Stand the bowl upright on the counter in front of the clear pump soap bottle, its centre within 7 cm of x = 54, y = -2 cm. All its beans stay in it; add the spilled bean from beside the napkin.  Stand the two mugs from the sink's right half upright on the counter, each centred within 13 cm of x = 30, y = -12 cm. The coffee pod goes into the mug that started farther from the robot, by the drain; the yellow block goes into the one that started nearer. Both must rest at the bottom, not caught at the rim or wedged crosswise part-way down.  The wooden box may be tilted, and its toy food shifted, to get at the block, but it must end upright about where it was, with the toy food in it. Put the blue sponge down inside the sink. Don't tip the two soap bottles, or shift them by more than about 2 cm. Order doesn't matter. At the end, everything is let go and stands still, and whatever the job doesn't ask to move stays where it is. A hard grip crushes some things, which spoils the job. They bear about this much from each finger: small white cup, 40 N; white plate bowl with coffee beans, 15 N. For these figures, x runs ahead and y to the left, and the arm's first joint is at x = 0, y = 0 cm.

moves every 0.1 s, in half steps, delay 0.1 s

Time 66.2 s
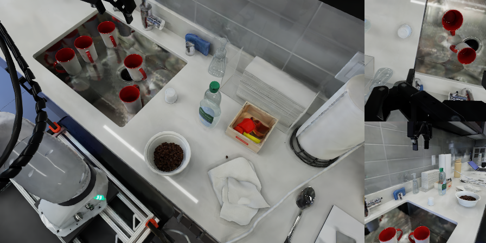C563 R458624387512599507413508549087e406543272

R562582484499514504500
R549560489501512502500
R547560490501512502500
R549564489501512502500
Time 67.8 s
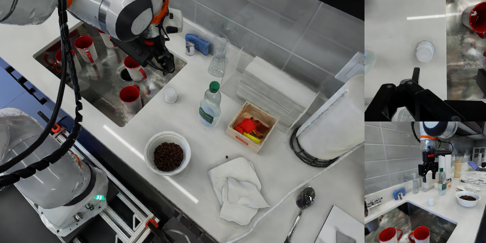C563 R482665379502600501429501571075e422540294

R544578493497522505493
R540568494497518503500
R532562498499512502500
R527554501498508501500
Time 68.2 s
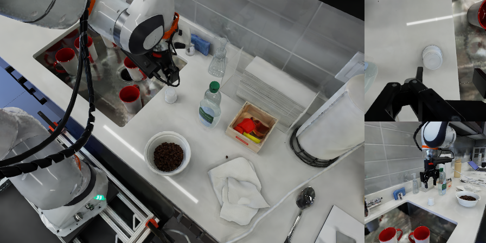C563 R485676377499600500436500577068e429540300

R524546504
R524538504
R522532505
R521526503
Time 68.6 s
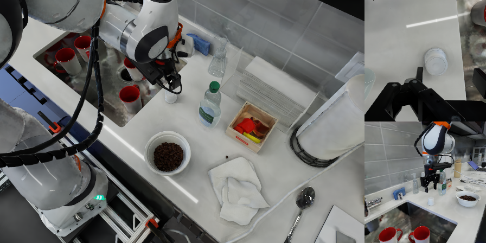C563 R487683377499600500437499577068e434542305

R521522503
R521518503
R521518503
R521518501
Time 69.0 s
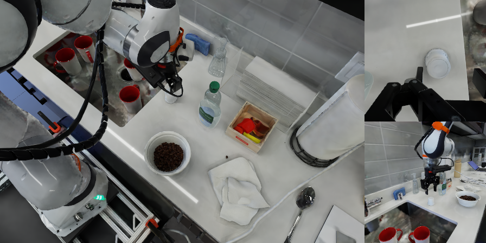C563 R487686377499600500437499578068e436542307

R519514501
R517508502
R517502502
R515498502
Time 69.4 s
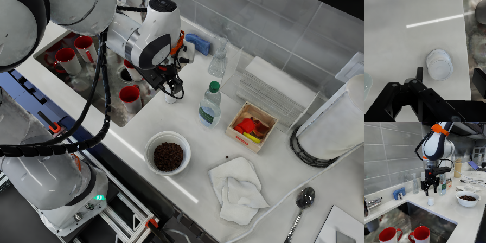C563 R488688377499600500437499578068e437543309

R515498502
R513498503
R509500502
R504502501
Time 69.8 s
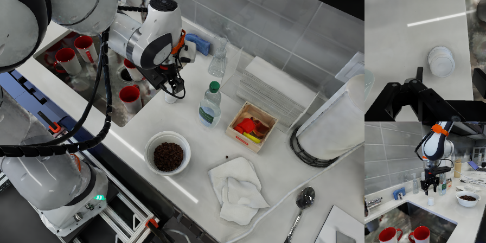C563 R489688377500600500437500578068e438543309

hold
hold
hold
hold
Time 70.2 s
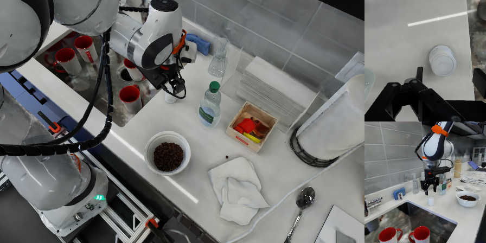C563 R490688377500600499437500578068e439543309

hold
R503516503
R503528505
R503534505
R503538505
R505534505
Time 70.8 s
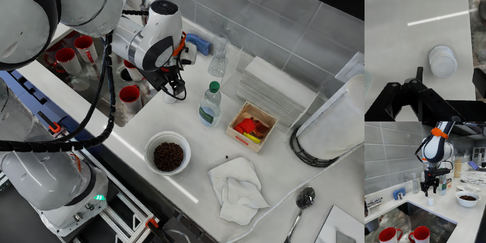C563 R490692377500600500437500578068e440544311

R505530505
R503526503
R503518503
R500516500
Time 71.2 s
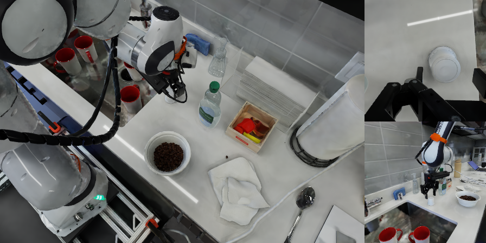C563 R490696378500600500437500578068e443546314

R497516497
R497516495
R497512495
R497508495
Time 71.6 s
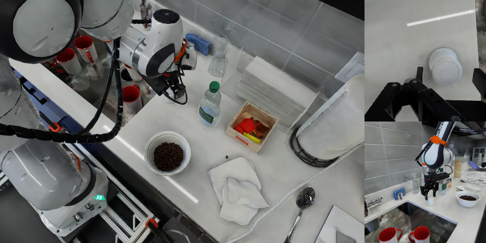C563 R490698378500600500437500578068e445547315

R497504495
R497500497
R497500497
R497500497
R497500497500500500460
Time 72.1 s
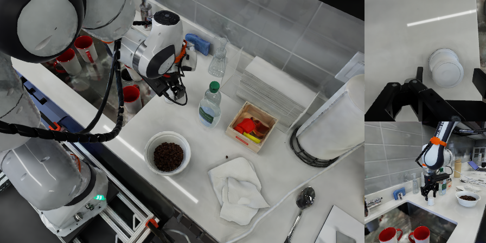C563 R490698378500600499437500578068e445547316

R495500497500500500460
R498498499500500500460
R498498499500500500460
R498498501500500500460
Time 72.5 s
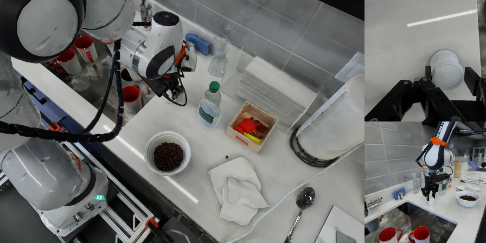C563 R490699377500600499437500578039e445547316

R498498501500500500461
R498498501500500500466
R498498501500500500466
R498498501500500500466
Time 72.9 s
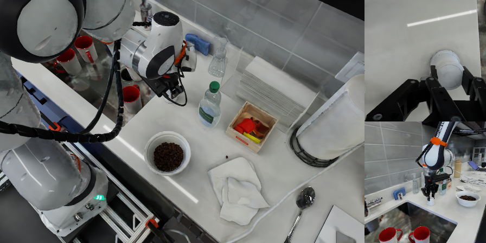C563 R490699377500600499437500578035e445547316

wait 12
R495474495
R489452490502502499490
R473446514502506501490
R454446537501510504490
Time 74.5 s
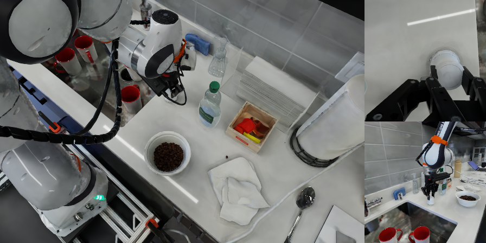C563 R490695377501600500438500579035e442546314

R445458550502512506490
R436474565502510506490
R439488574500510506490
R439496582500510506490
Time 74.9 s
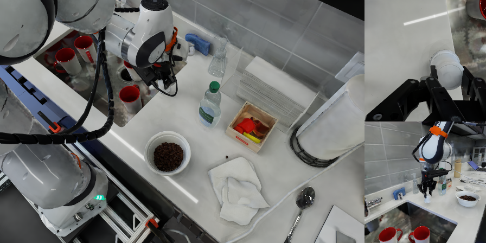C563 R482689385501600502442499581035e438544312

R455502570500508506490
R454510574498506507490
R455518578498506509490
R449522590498506509490
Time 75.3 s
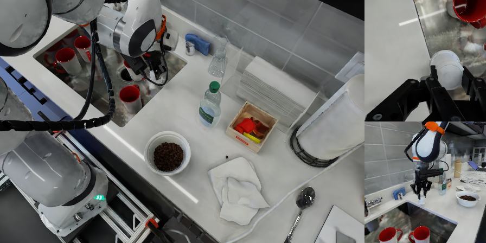C563 R475688394500600503445498583035e437544314

R457524578498506507490
R453528581498506507490
R452530583496506507490
R449530590496506507490
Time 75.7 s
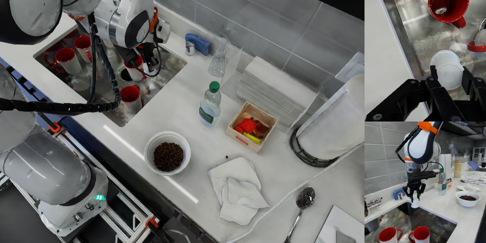C563 R467689404499600504447496585035e437546319

R459528577495504505490
R459534579497504505490
R458538582497506505490
R453542587497508505490
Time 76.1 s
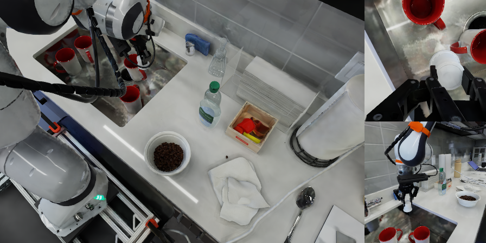C563 R461690413498600505450495586035e438549325

R460540575497506505490
R459548577497506505490
R459554577497506505490
R458558582497508505490
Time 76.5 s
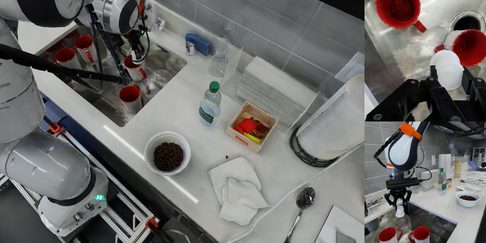C563 R454694423497600505453494588035e439553332

R463556572497506505490
R469560564497504503490
R479562553
R485560545
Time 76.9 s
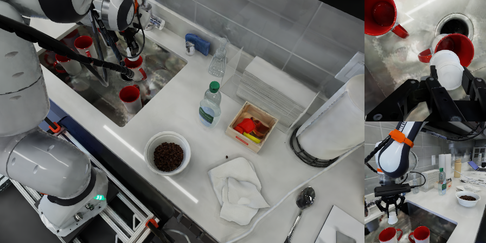C563 R448699430495600505455493589035e439558339

R488556540
R491552537
R493546535
R494542533
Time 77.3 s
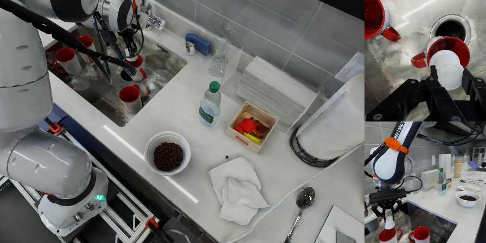C563 R446703433495600504455494589035e439562343

R496540530
R495540528
R495540528
R498536523
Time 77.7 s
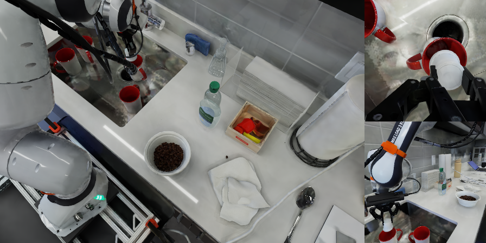C563 R445706435495600504455494589035e439564345

R499532521
R501528518
R502526516
R502524516
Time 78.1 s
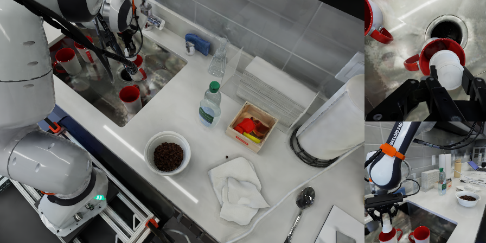C563 R444707436495600504455494589035e439565346

R502524514
R502522514
R501518510
R502510506
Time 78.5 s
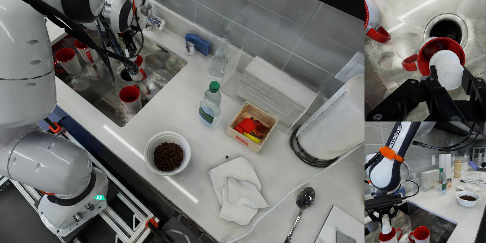C563 R444709438495600504455494589035e440567348

hold
R500496500
R499494498
R499494496
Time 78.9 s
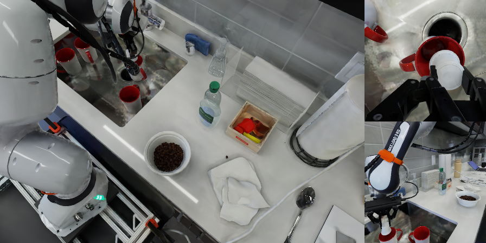C563 R445710439495600504456494589035e440568349

R499494496
R498494494
R501494496
R500494494
R500494494
R500494494
R500496494
R500496494
R498498494
R498500494
